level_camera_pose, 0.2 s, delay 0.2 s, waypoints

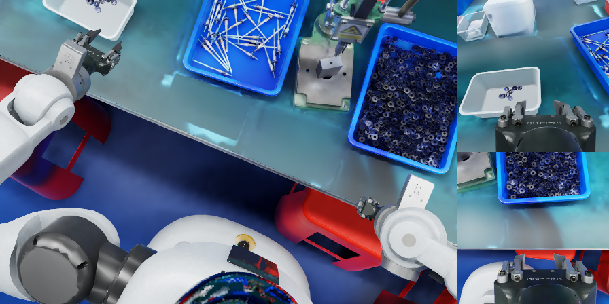R 300 1130 83, 9 97 22, 92 0 -38, 51. L -256 1140 449, 22 69 69, 87 17 -45, 49. Camera 1241, 0 99 17, 100 0 0
R575783271509597522592500462051 L436785362522569569587517455049

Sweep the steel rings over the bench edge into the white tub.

done
